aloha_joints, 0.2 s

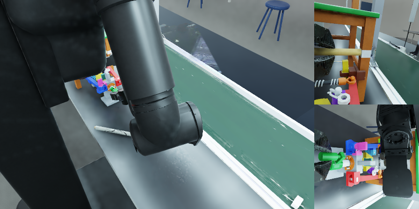R joints -2 -32 67 -103 3 10 25, 120 138 101, -5 86 -51, 100 6 0, 17. L joints 40 13 -16 -121 0 66 75, 139 405 147, 37 88 -30, 3 -34 -94, 14. Camera -169 -601 717, 42 62 -66, 83 -56 0
[0.698, 0.220, -0.278, -2.112, -0.006, 1.158, 1.305, 0.15, -0.038, -0.553, 1.165, -1.800, 0.051, 0.167, 0.437, 0.18]

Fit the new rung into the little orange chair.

[0.698, 0.220, -0.278, -2.112, -0.006, 1.158, 1.305, 0.00, -0.028, -0.551, 1.169, -1.782, 0.059, 0.152, 0.429, 0.00]
